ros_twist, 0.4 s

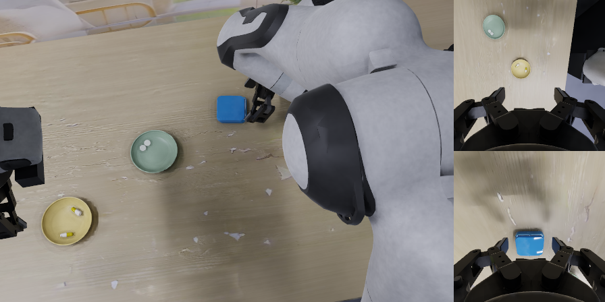R 562 -185 47, 8 34 -94, -98 22 0, 76. L 337 218 310, 2 1 -100, -100 1 -2, 85. Camera 48 -25 983, 40 -8 -91, -21 -98 0

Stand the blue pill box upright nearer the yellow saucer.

right_twist: {linear: {x: 0.001, y: 0.011, z: -0.029}, angular: {x: 0.00, y: 0.00, z: 0.00}}
right_gripper: {position: 0.076}
left_twist: {linear: {x: 0.000, y: 0.000, z: 0.000}, angular: {x: 0.00, y: 0.00, z: 0.00}}
left_gripper: {position: 0.085}
